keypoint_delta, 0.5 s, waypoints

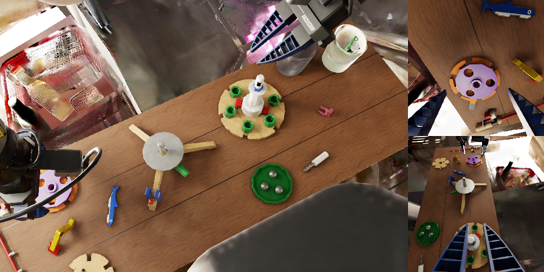R 100 519 357, -69 65 -31, -42 -1 91, 23. L -316 676 162, 0 100 -1, 14 -1 -99, 101. Camera 878, 0 93 36, 100 0 0

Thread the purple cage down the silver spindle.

R500501500503500496499500504 L497526500501500496500500505
